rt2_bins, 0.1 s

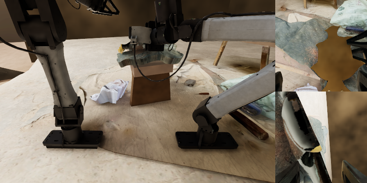R 253 -31 328, 91 36 -20, 22 -1 98, 52. L 284 111 427, 38 -80 -46, -89 -44 4, 88. Camera -406 -11 425, 89 3 -46, 3 -100 -1

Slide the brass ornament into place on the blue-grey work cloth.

0 120 125 131 129 128 128 118 128 128 128 128 128 128 27
